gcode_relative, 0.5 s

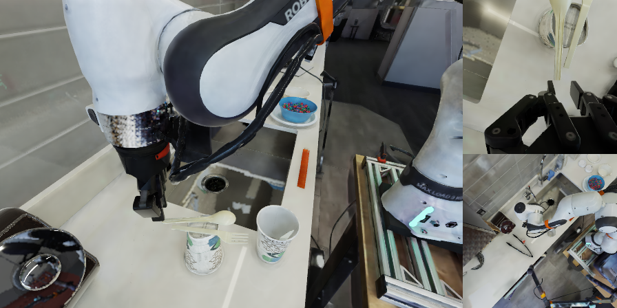R 537 360 156, -2 -1 -100, -46 89 1, 29. Camera 326 568 500, 27 -75 -61, -93 -38 5

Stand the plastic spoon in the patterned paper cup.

G91 G1 X0.4 Y-0.4 Z-17.7 A0.1 B0.0 C-0.1 S25.9
